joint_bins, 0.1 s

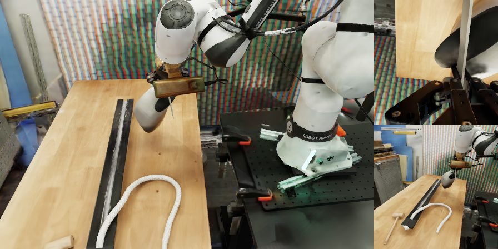R joints -1 -10 -13 -153 -60 144 114, 417 -172 233, 11 -53 -84, 98 21 0, 4. Camera 383 576 707, -3 -76 -65, -100 4 0

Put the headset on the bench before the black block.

119 131 129 129 128 131 126 1
